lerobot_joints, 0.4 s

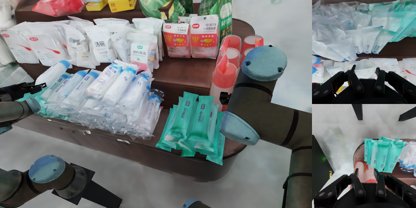R joints 80 -118 120 -114 -87 -9, 404 -303 421, 37 1 -93, -1 100 0, 56. L joints 139 -90 134 -187 -134 29, 366 721 387, 90 -2 -44, 3 100 1, 67. Camera -30 -231 952, 55 33 -77, 34 -93 -16
{"right_j1.pos": 80.4, "right_j2.pos": -118.0, "right_j3.pos": 119.7, "right_j4.pos": -113.9, "right_j5.pos": -86.9, "right_j6.pos": -8.9, "right_grip.pos": 64, "left_j1.pos": 138.9, "left_j2.pos": -90.1, "left_j3.pos": 133.5, "left_j4.pos": -186.6, "left_j5.pos": -134.4, "left_j6.pos": 28.7, "left_grip.pos": 76}

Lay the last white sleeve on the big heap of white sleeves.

{"right_j1.pos": 80.4, "right_j2.pos": -118.0, "right_j3.pos": 119.7, "right_j4.pos": -113.9, "right_j5.pos": -86.9, "right_j6.pos": -8.9, "right_grip.pos": 63, "left_j1.pos": 138.9, "left_j2.pos": -77.4, "left_j3.pos": 138.3, "left_j4.pos": -203.9, "left_j5.pos": -134.4, "left_j6.pos": 28.6, "left_grip.pos": 31}
